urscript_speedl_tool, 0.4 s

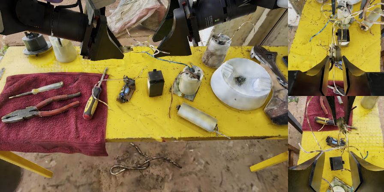R 39 291 329, -92 40 -4, -4 0 100, 46. L -52 317 336, 90 40 17, 19 0 -98, 24. Camera 479, 2 84 54, 100 -3 0

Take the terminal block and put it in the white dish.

speedl(in_tool([0.003, -0.001, 0.004, 0.03, -0.01, -0.01]), a=5) # right
rq_move(123) # right
speedl(in_tool([0.000, 0.000, 0.001, -0.01, 0.01, 0.01]), a=5) # left
rq_move(255) # left
